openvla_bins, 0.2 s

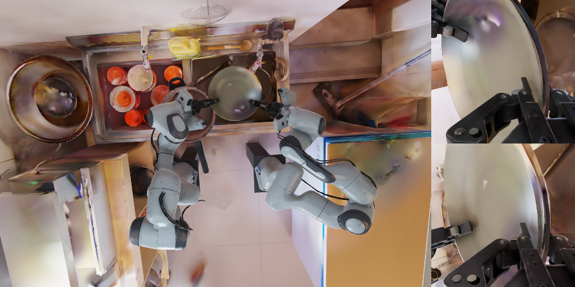R 176 -197 1202, -72 -38 58, 61 4 79, 18. L 0 -203 1204, 76 -29 58, -60 3 80, 17. Camera 1525, 0 18 -98

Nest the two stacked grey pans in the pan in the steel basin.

128 128 128 128 128 128 0 128 128 128 128 128 128 1
